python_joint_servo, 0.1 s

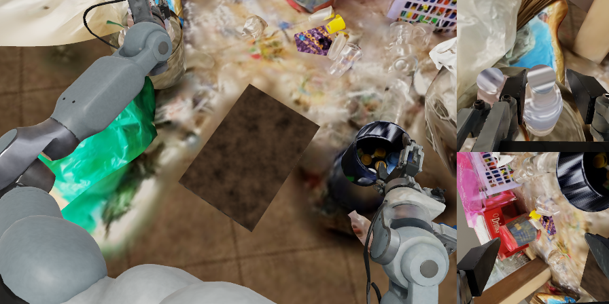R joints -66 67 13 124 113 24 55, 502 -131 361, 78 19 -60, -62 5 -79, 84. L joints 43 -46 -6 -74 -77 13 -45, 627 561 260, 65 48 -59, 65 -76 9, 39. Camera 113 52 1189, 25 14 -96, 48 -88 0
right.servo_j([-1.157, 1.175, 0.219, 2.157, 1.968, 0.414, 0.963])
right.gripper.move(0.084)
left.servo_j([0.744, -0.804, -0.110, -1.290, -1.337, 0.233, -0.779])
left.gripper.move(0.039)

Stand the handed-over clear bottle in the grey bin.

left.servo_j([0.780, -0.788, -0.130, -1.359, -1.359, 0.239, -0.819])
left.gripper.move(0.040)
